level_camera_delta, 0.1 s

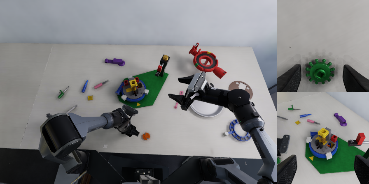R 154 593 293, -74 50 46, 53 1 85, 79. L -69 847 180, 2 100 1, 87 -1 -50, 56. Camera 871, 0 91 42, 100 0 0

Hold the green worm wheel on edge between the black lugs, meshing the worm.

R500500500500500500501 L494511495499499502501
